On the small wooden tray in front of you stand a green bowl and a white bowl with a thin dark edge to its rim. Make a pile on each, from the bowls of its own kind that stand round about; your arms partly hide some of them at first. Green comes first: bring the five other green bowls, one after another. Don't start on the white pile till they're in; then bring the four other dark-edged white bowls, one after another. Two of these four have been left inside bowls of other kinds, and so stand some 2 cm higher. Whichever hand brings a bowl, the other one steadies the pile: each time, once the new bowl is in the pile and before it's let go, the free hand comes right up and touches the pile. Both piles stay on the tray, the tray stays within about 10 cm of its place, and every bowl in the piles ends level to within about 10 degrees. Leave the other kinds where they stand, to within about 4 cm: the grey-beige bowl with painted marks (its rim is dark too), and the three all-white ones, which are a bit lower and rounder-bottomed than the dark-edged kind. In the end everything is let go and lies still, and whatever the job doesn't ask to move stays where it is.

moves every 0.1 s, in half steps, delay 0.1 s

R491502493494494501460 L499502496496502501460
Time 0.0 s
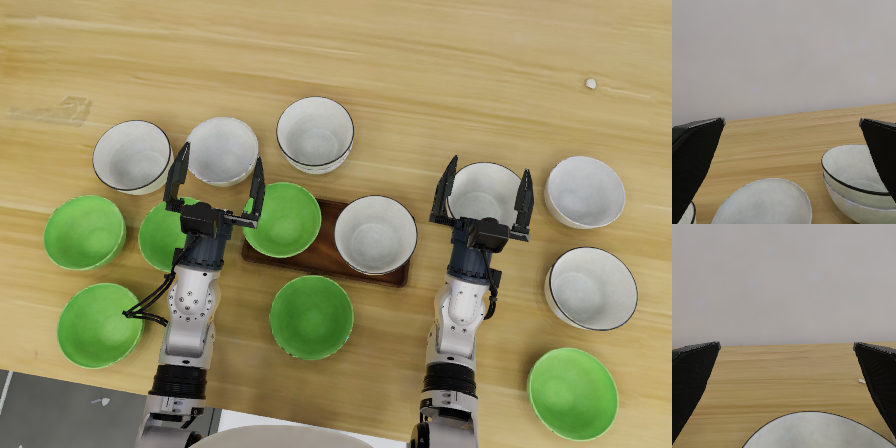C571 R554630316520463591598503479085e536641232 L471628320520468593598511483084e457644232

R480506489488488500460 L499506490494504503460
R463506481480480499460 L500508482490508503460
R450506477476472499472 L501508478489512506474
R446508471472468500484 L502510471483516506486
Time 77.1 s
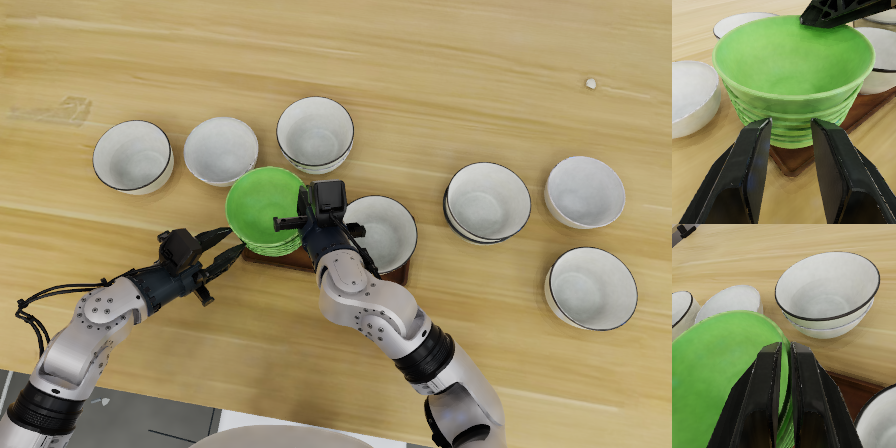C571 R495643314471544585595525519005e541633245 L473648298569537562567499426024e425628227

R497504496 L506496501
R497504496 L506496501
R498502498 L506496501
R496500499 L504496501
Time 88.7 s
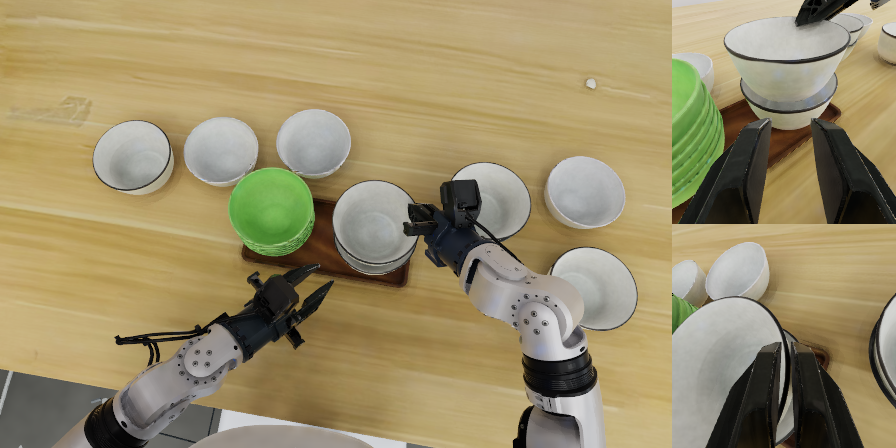C571 R531644307465561571593533518006e562625236 L502646285572531562566499425024e434636228

hold
R500502500 L503506504
R502504500500498498495 L505512505
R502510500 L510520513498500502500
R502518500 L516524516496500503500
R500524498 L517528518
R498524500 L514532516495500505500
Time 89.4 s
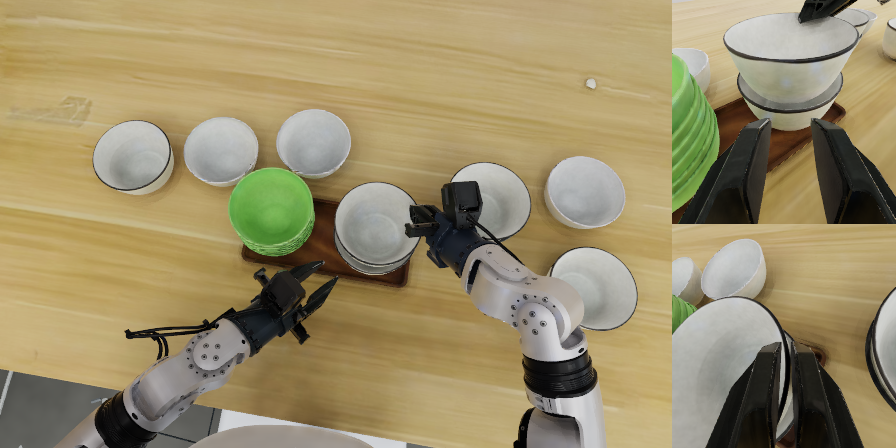C571 R532646307465562570593532518006e562625236 L504650287571533562566499425024e436637230

R496516501 L510522513
R496514501 L512516511499500504500
R496514499 L512516511
R496514499 L510512511
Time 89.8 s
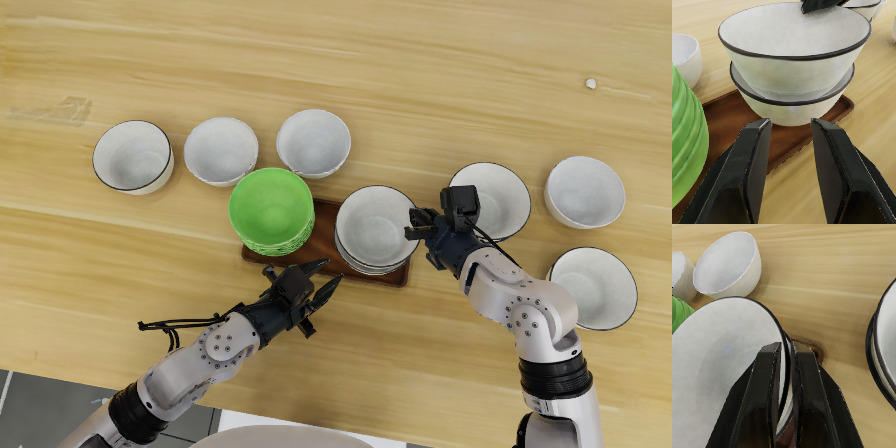C571 R532648307465562571593532518006e562626235 L506654289570536561566499425024e438638232

R496512499 L510510511498500502500
R496512501 L510506511
R496510501 L512502512
R496506499 L511502509
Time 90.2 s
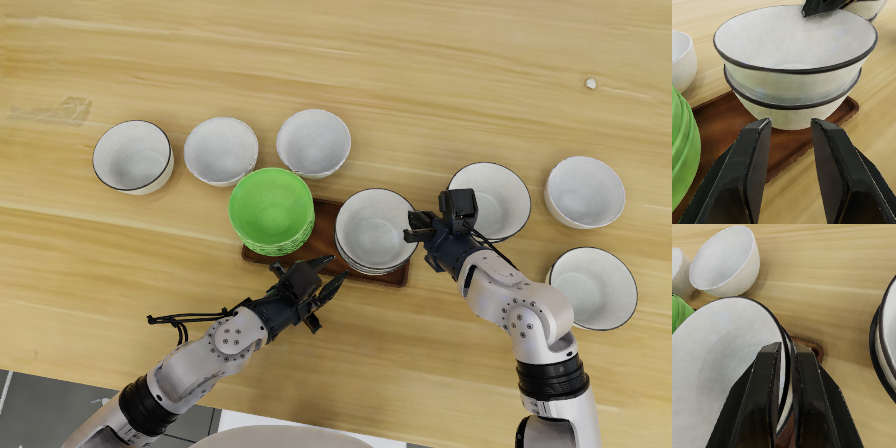C571 R532650307464562570593533518006e562627234 L507655290570537561566499425024e440639234

R496504499 L509500509
R496502499 L507500509
L505500507
R496502501 L505500503
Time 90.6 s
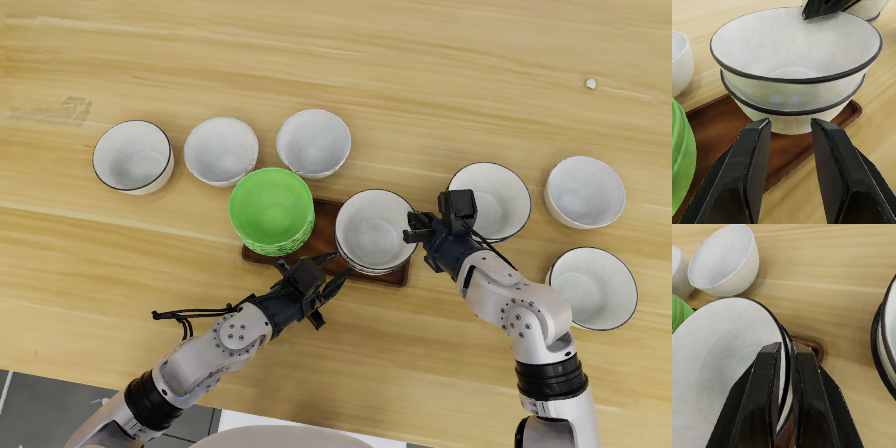C571 R532651307464562570593533518006e562627234 L508656291570538561566499425024e441639235

L504498501
L505496503
L503496504
hold
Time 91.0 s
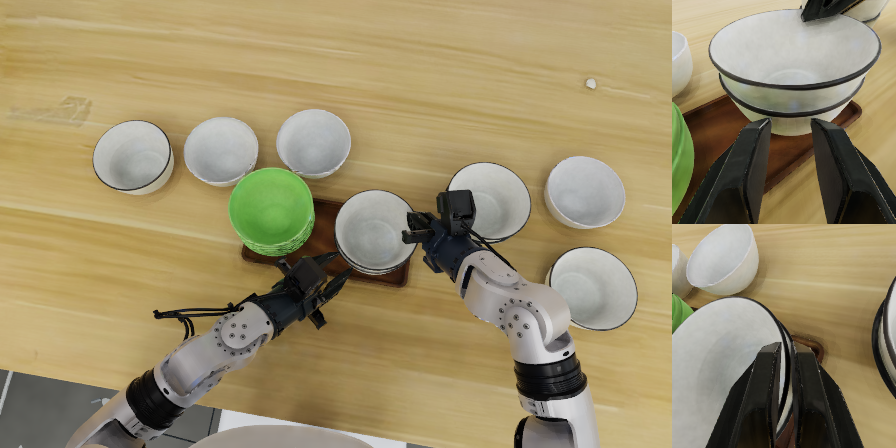C571 R532651307465562570593532518006e562627234 L509656292570538561566499425024e441639235

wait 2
L503498504
L505498503
L505500503
hold
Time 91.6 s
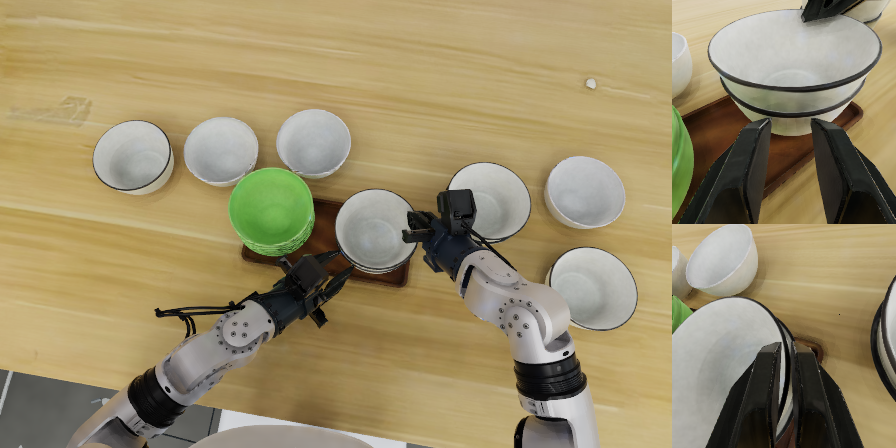C571 R532651307465562571593532518006e562627234 L509656292570538561566499425024e442639236

hold
hold
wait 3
R498500498500500500519
R500500498500500500519
